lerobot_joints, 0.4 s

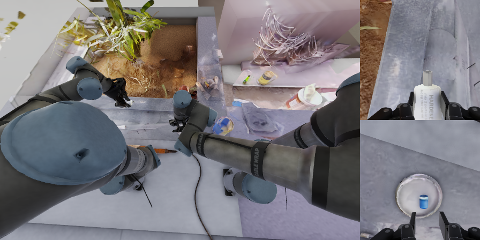R joints -27 -97 -127 -43 90 -135, 319 31 64, 1 4 -100, -31 95 3, 37. L joints -55 -87 -122 -70 77 117, 424 363 140, 1 -28 -96, -99 -15 3, 39. Camera 53 6 764, 39 4 -92, 5 -100 -2
{"right_j1.pos": -26.7, "right_j2.pos": -97.0, "right_j3.pos": -127.2, "right_j4.pos": -43.2, "right_j5.pos": 90.0, "right_j6.pos": -135.2, "right_grip.pos": 42, "left_j1.pos": -54.6, "left_j2.pos": -87.3, "left_j3.pos": -121.9, "left_j4.pos": -69.7, "left_j5.pos": 76.5, "left_j6.pos": 117.1, "left_grip.pos": 45}

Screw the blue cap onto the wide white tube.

{"right_j1.pos": -26.7, "right_j2.pos": -98.5, "right_j3.pos": -126.3, "right_j4.pos": -45.2, "right_j5.pos": 90.4, "right_j6.pos": -136.1, "right_grip.pos": 42, "left_j1.pos": -54.6, "left_j2.pos": -87.3, "left_j3.pos": -121.9, "left_j4.pos": -69.7, "left_j5.pos": 76.5, "left_j6.pos": 117.1, "left_grip.pos": 0}
